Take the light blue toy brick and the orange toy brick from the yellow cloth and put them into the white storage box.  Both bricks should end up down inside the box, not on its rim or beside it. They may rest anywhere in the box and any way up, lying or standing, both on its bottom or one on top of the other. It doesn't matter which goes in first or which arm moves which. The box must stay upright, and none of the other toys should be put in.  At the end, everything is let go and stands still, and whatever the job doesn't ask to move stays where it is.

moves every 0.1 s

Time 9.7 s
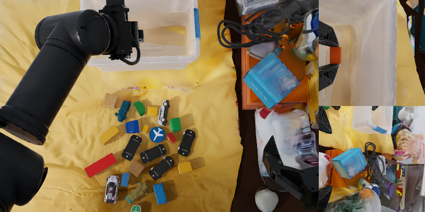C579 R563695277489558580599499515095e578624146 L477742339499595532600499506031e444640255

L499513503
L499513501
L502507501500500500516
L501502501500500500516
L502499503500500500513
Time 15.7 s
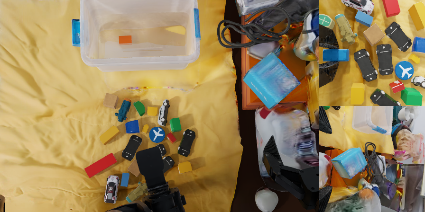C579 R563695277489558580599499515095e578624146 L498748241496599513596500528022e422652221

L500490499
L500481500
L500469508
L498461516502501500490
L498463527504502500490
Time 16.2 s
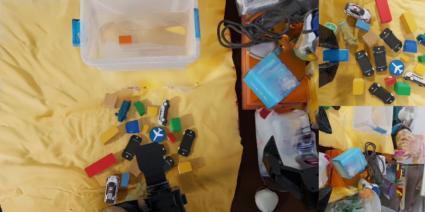C579 R563695277489558580599499515095e578624146 L498735243495599513597501526022e419649224

L498469532504503500490
L497476531503503500490
L497480528503502500490
L497485521503501500490
L498489516
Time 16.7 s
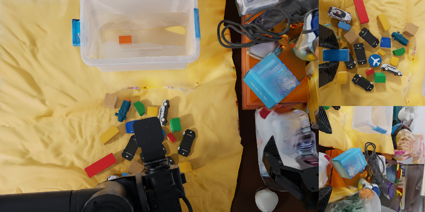C579 R563695277489558580599499515095e578624146 L497725254496598518597500523022e416646230

L498494508
L499497505
L499499502
L499499502
L499499502
L499499502
hold
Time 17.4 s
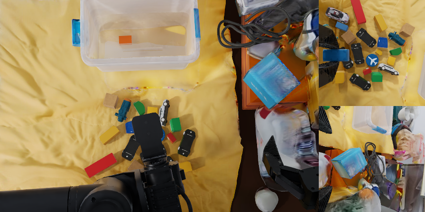C579 R563695277489558580599499515095e578624146 L497724256496598518597500523022e415645231

hold
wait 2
L500493510501502499490
L499485519503503499490
L499474536506504497490
L499469543506505496490
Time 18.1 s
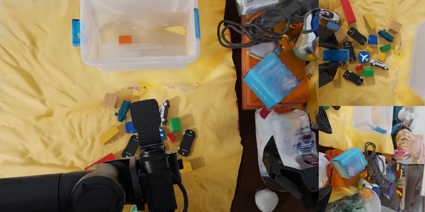C579 R563695277489558580599499515095e578624146 L496717264500598522598496517022e413642235

L497468553507505496490
L498469554507505496490
L497473557507504497490
L497476558507504497490
L495481560506504497490
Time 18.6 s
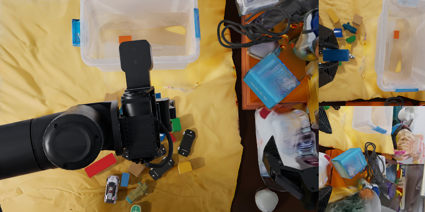C579 R563695277489558580599499515095e578624146 L496704290509595531599488507022e409632245

L494484561505503497490
L494489562505502498490
L495493562505503498490
L497501560504503498490
L495507560503502498490
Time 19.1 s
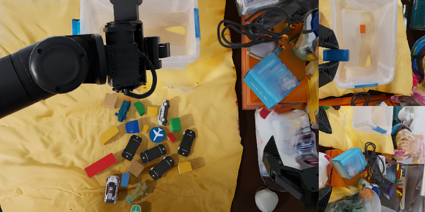C579 R563695277489558580599499515095e578624146 L495702320516592537599483499022e412625255

L496522552501502499490
L495533546499501499490
L497546530497501499490
L496553522496500500490e536512510
L497554508495500501490e537515506
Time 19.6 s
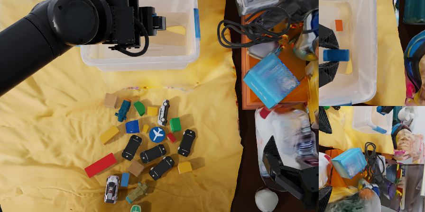C579 R563695277489558580599499515095e578624146 L493718338520592535598480496022e425625263

L499551500494499500490
L499542496495500500490
L498534496496500501490
L499526497
L500521498
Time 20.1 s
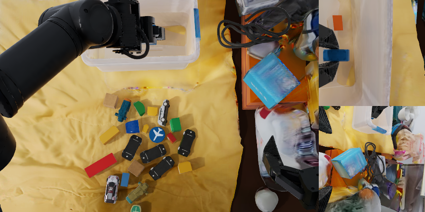C579 R563695277489558580599499515095e578624146 L493737338520594528598480498022e439629265

L500518498
L500518497
L500512497499500500516
L500507497499500500516
L500503498500500500514
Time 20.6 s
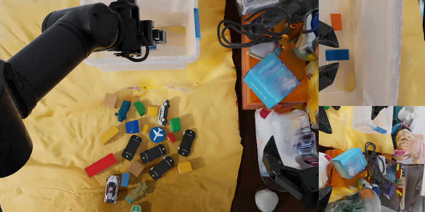C579 R563695277489558580599499515095e578624146 L493743338520594528598480499033e444630265

L501502498500500500506
L501502498
L500503498
L501502498
L501501498
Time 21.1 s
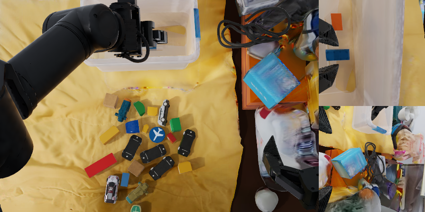C579 R563695277489558580599499515095e578624146 L493743338520594528598480499037e444630265

hold
hold
hold
L499489500501500500500
L499478500502500500500
L502462500504500499500
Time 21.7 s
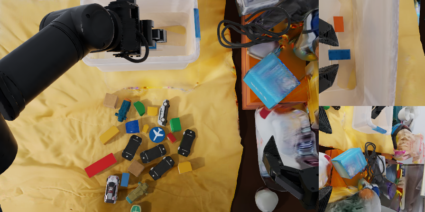C579 R563695277489558580599499515095e578624146 L492737337518594530598481499037e437629264

L504451499505499499500
L505446494505499499500
L505445491505500499500
L505448486505500498500
L504451484505500498500e473503481
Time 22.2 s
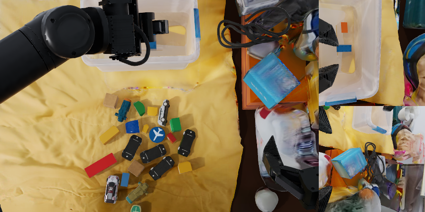C579 R563695277489558580599499515095e578624146 L493711333518591538598481499037e419627259

L504461482504500499500e481506482
L505469483503500498500
L503478487503500499500
L501483491
L502491495
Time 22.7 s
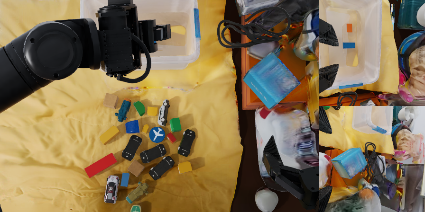C579 R563695277489558580599499515095e578624146 L494699327518589542598481498037e413628253

L501496499
hold
hold
hold
hold
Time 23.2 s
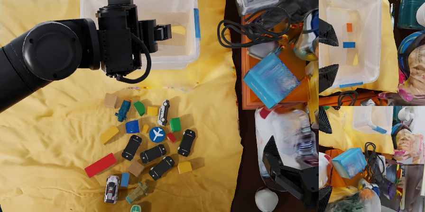C579 R563695277489558580599499515095e578624146 L494699326518589543598481498037e412628253

hold
hold
hold
hold
hold
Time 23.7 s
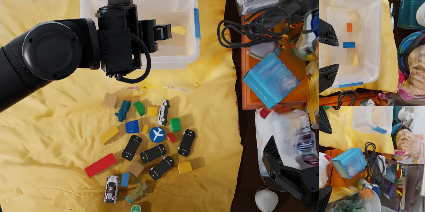C579 R563695277489558580599499515095e578624146 L494698327518589543598480498037e412628253

hold
hold
hold
hold
hold
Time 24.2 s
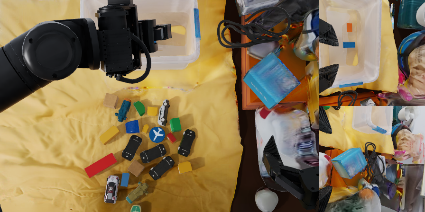C579 R563695277489558580599499515095e578624146 L494698327518589543598480498037e412628253

done
